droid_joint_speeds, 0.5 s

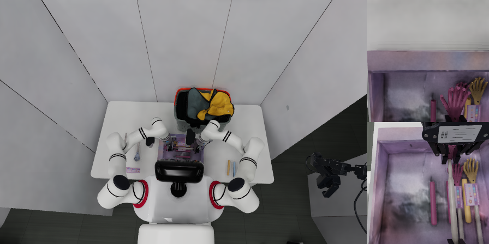R joints 54 92 -125 -86 -111 -81 150, 318 -83 109, 0 22 -98, 100 -3 0, 8. L joints -58 -100 121 81 116 87 30, 321 56 113, 0 -18 -98, 100 0 0, 13. Camera -104 -16 1292, 46 1 -89, 2 -100 0

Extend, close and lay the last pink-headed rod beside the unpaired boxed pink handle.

[0.02, 0.02, 0.00, 0.01, -0.01, 0.00, 0.02, 1.00, -0.03, -0.03, 0.00, -0.03, 0.01, 0.00, -0.01, 1.00]
